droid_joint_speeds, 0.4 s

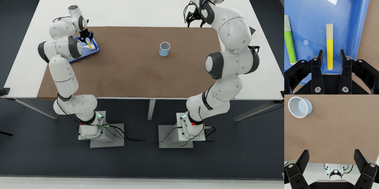R joints -2 0 5 -92 1 89 2, 540 -367 347, -6 3 -100, 3 -100 -3, 88. L joints 5 31 -2 -92 2 123 -26, 684 496 46, 0 0 -100, 51 -86 0, 42. Camera -318 -5 1105, 41 0 -91, 0 -100 0

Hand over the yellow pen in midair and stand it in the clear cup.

[0.00, 0.00, 0.00, 0.00, 0.00, 0.00, 0.00, 0.00, 0.00, 0.05, 0.00, -0.02, 0.00, 0.07, 0.00, 0.52]
